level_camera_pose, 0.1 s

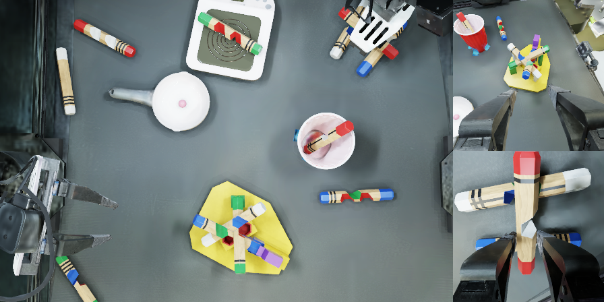R 242 827 281, 2 100 0, 67 -1 74, 22. L -205 604 -58, 83 53 -16, -19 0 -98, 35. Camera 863, -5 100 7, 100 6 0
R561707320502600500567499574022 L449651236583553484481500402035

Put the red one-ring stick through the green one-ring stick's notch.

R560706320501600501567499574000 L449650236583553484481500402036
